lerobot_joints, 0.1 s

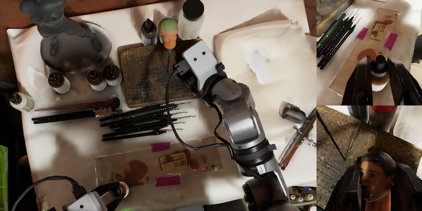R joints -35 -3 5 -1 -9 64 25, 369 -65 39, 64 35 -69, 48 -88 -1, 36. L joints 33 26 19 -39 -5 9 -70, 131 111 79, 37 -80 -47, -91 -42 -1, 19. Camera 154 29 870, 16 -2 -99, -15 -99 0
{"right_j1.pos": -34.8, "right_j2.pos": -3.0, "right_j3.pos": 4.7, "right_j4.pos": -1.1, "right_j5.pos": -9.0, "right_j6.pos": 63.7, "right_j7.pos": 24.8, "right_grip.pos": 45, "left_j1.pos": 33.1, "left_j2.pos": 26.4, "left_j3.pos": 19.1, "left_j4.pos": -39.4, "left_j5.pos": -5.2, "left_j6.pos": 8.8, "left_j7.pos": -69.9, "left_grip.pos": 24}

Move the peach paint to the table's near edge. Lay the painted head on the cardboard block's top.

{"right_j1.pos": -34.8, "right_j2.pos": -2.6, "right_j3.pos": 4.7, "right_j4.pos": -1.3, "right_j5.pos": -8.9, "right_j6.pos": 63.7, "right_j7.pos": 24.7, "right_grip.pos": 0, "left_j1.pos": 33.7, "left_j2.pos": 26.2, "left_j3.pos": 19.4, "left_j4.pos": -39.4, "left_j5.pos": -5.5, "left_j6.pos": 8.8, "left_j7.pos": -70.0, "left_grip.pos": 0}
